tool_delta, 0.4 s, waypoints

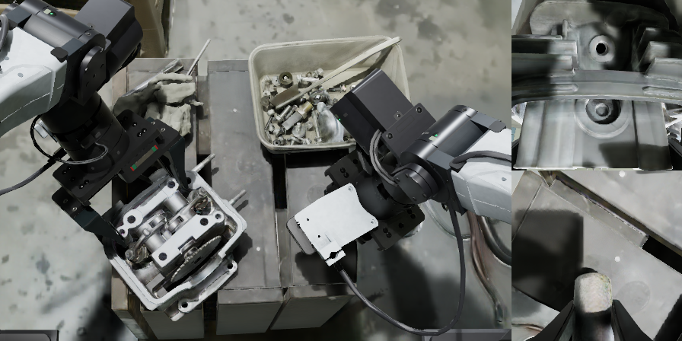R 146 900 224, -30 95 -5, -58 -14 80, 22. L -68 844 217, 44 79 -43, 70 0 71, 85. Camera 941, 5 95 29, 100 -5 0

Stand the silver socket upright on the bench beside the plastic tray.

R493516489503462478490 L500500500500500500491
